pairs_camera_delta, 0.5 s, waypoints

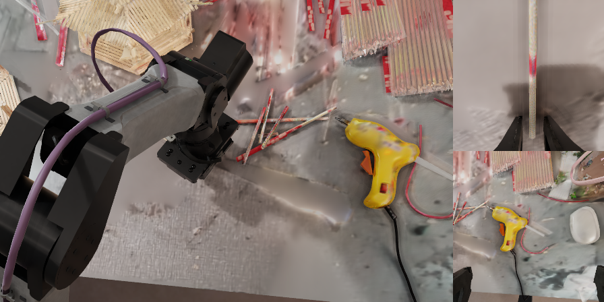R 290 -48 608, 2 -10 99, 100 4 -1, 90. L -36 16 908, 3 36 93, 59 -76 27, 16. Camera 867, -3 -35 -94

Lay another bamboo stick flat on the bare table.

R: position x=+0 y=+0 z=+0 | L: position x=+55 y=-49 z=-31 rotation rx=+2.3 ry=+10.3 rz=+25.9 grip=+1
